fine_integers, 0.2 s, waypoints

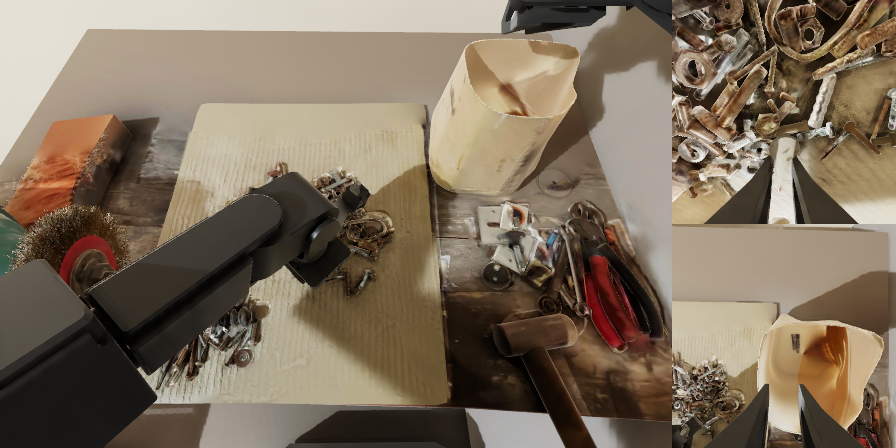R 698 -86 265, 44 1 -90, 2 -100 0, 22. L 518 141 15, 0 0 -100, -72 -70 0, 15. Camera 355 109 507, 42 -2 -91, 0 -100 1
69793,-8643,26519,-30523,-326,-7116,2205,51836,14121,1502,-28934,12182,3,1464

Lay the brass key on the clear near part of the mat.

69801,-8640,26510,-30511,-320,-7156,2278,52203,13973,2060,-28866,12343,-27,1131
